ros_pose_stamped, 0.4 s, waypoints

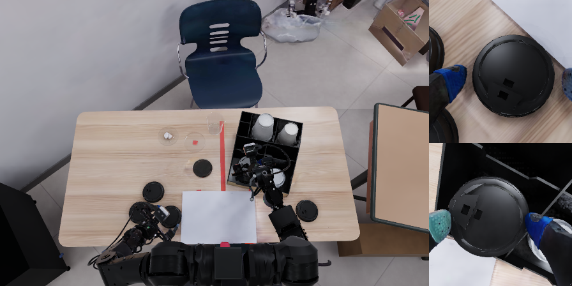R 371 -92 117, 48 13 -87, 24 -97 -1, 75. L 190 226 23, 51 -51 -69, -72 -70 -1, 93. Camera -20 46 1293, 38 0 -92, -1 -100 0
right_pose: {position: {x: 0.3711, y: -0.0921, z: 0.1170}, orientation: {x: -0.959, y: -0.117, z: -0.255, w: 0.035}}
right_gripper: {position: 0.0749}
left_pose: {position: {x: 0.1900, y: 0.2260, z: 0.0235}, orientation: {x: 0.847, y: -0.361, z: 0.362, w: 0.148}}
left_gripper: {position: 0.0928}

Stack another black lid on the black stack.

right_pose: {position: {x: 0.3713, y: -0.0930, z: 0.1162}, orientation: {x: -0.959, y: -0.117, z: -0.254, w: 0.036}}
right_gripper: {position: 0.0944}
left_pose: {position: {x: 0.1910, y: 0.2234, z: 0.0224}, orientation: {x: 0.845, y: -0.361, z: 0.367, w: 0.148}}
left_gripper: {position: 0.0618}
